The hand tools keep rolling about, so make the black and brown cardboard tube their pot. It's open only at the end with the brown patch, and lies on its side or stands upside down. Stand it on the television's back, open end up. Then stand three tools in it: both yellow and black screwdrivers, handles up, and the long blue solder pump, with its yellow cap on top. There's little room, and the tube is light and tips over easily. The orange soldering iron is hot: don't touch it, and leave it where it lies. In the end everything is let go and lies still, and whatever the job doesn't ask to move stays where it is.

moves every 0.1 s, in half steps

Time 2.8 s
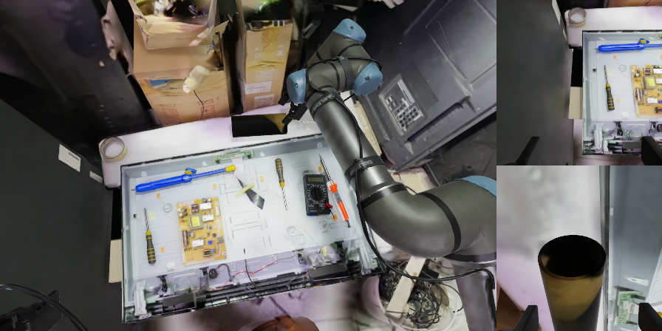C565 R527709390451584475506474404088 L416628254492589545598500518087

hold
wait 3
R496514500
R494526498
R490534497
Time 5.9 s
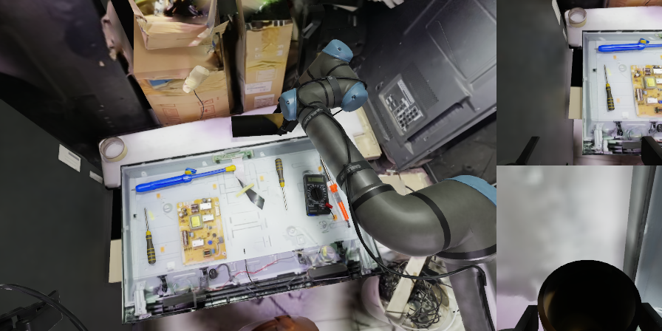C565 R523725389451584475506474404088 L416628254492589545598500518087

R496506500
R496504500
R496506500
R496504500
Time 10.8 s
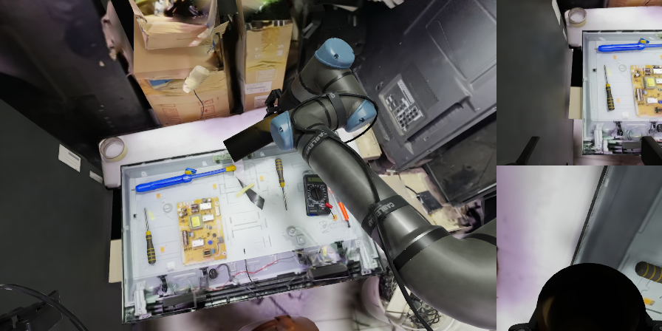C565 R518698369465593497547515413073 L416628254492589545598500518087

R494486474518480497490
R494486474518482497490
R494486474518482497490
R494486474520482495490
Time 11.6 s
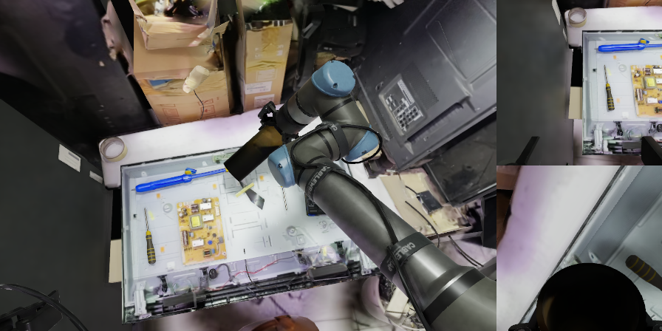C565 R516693359467594511566531432073 L416628254492589545598500518087

R494488474518482495490
R494486474518482497490
R494486474518480497490
R494486474518482497490
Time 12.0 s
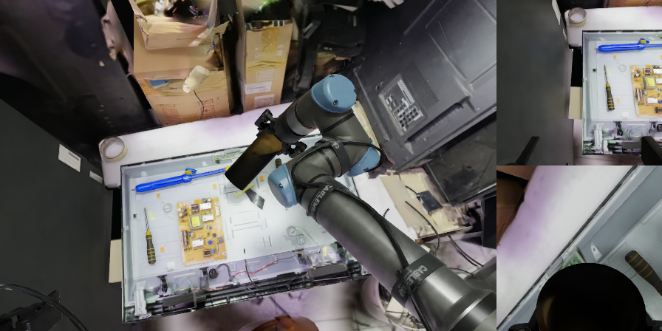C565 R515691355468593517573536442073 L416628254492589545598500518087

R494488472518482495490
R492486471518482495490
R492486473518480497490
R494486474520482497490
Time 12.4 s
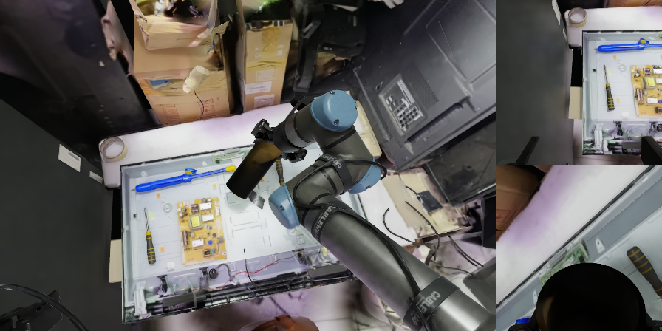C565 R513689349467591525581541458073 L416628254492589545598500518087

R494486474520482497490
R494486474520482495490
R494486474518482497490
R494488474518482497490
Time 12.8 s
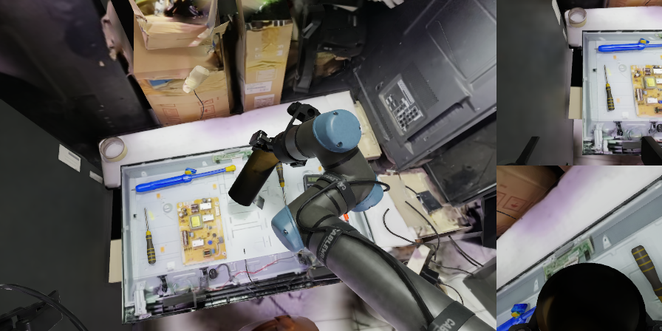C565 R512687345466589531585543470073 L416628254492589545598500518087

R494486474518482497490
R492486473518482495490
R492486473518482495490
R492488473518482497490
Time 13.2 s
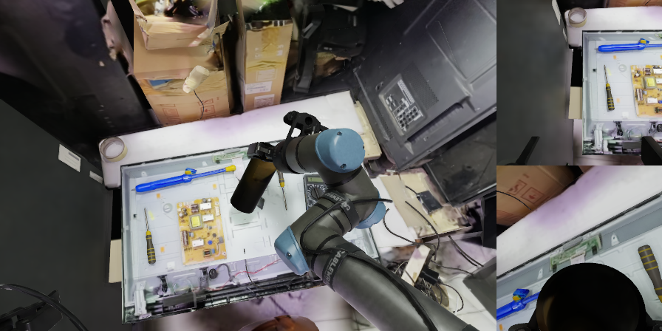C565 R510684340464586537589544485073 L416628254492589545598500518087

R494488474518482497490
R494488472518482497490
R494488472520482495490
R494488472520480497490
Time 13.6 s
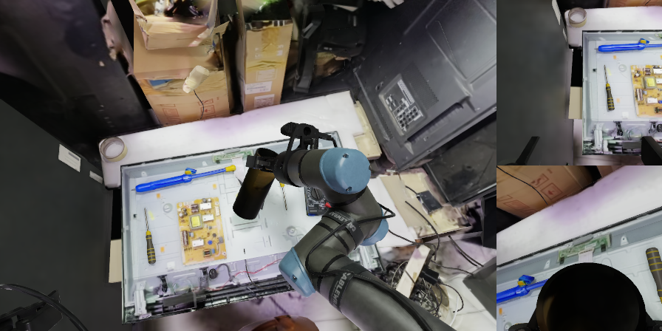C565 R509682334460581543590543503073 L416628254492589545598500518087

R494488474518482497490
R495492484512488499490
R495494484512490497490
R495494484512488497490
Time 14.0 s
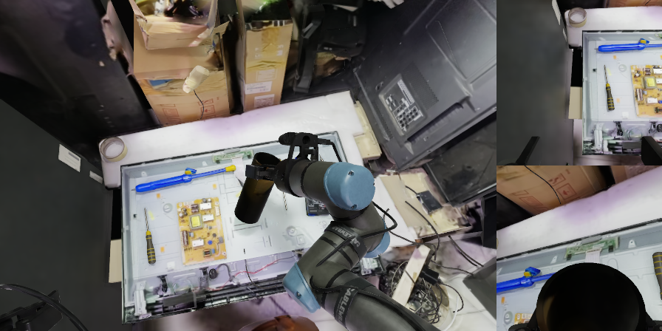C565 R508680331458578546590541513073 L416628254492589545598500518087

R495494482512488497490
R495494486510488499490
R497496486510490499490
R497494486510490499490
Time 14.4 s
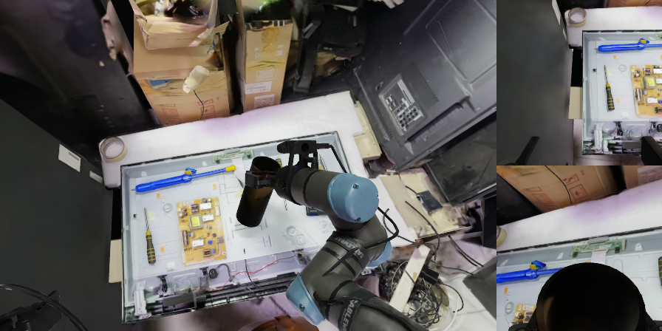C565 R507679327455575549589539524073 L416628254492589545598500518087

R497496486510492499490
R497496488510492499490
R497498490508492499490
R497496490506492498490
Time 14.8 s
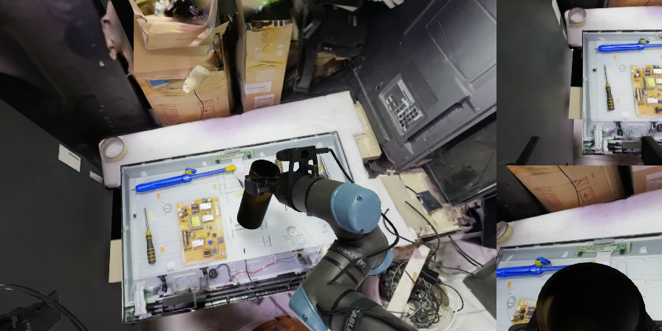C565 R507678325453572550588536530073 L416628254492589545598500518087

R499498492506494498490
R497498492506494498490
R498498494506496498490
R498498494
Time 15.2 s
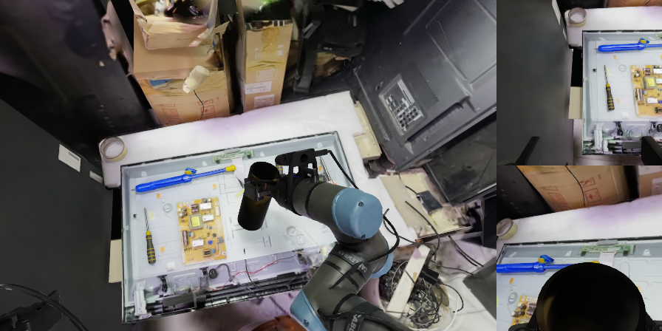C565 R506678323452571551587535534073 L416628254492589545598500518087

R500498494504496498490
R498500496
R498498496504496498490
R498500496504498500490
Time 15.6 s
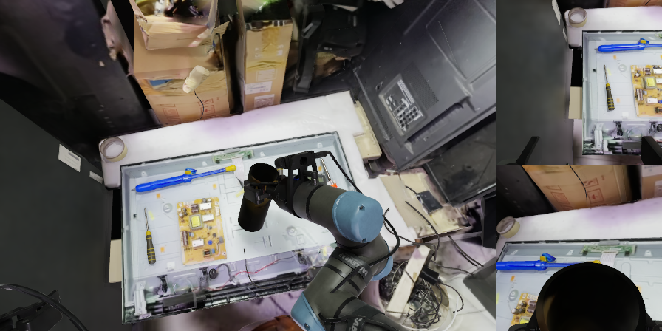C565 R506678322451570552587533537073 L416628254492589545598500518087

R500498496504496500490
R498500496504496500490
R498500496
R500500496504498498490
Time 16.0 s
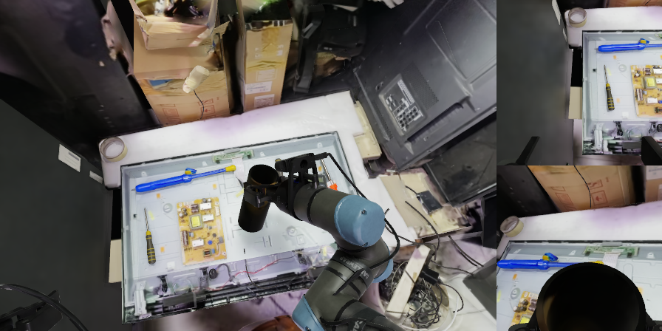C565 R506677321450569552586533540073 L416628254492589545598500518087

R500500496504496498490
R498498496504496498490
R498498496504496500490
hold
